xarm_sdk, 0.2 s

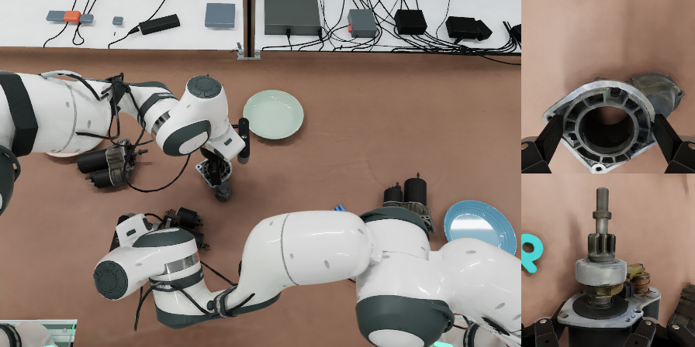R 286 200 27, 50 -9 -86, 81 -29 51, 69. L 477 89 49, -2 0 -100, -100 -3 2, 88. Camera -2 -4 951, 46 -3 -89, -1 -100 3
right.set_servo_cartesian([286.1, 200.2, 27.2, 149.5, -4.2, 72.7])
right.set_gripper_position(661)
left.set_servo_cartesian([477.5, 88.5, 48.5, 179.1, -0.1, -88.3])
left.set_gripper_position(845)

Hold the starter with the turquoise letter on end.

right.set_servo_cartesian([287.0, 204.5, 29.2, 150.0, -4.8, 72.9])
right.set_gripper_position(666)
left.set_servo_cartesian([472.5, 96.3, 45.6, 179.8, 0.3, -88.6])
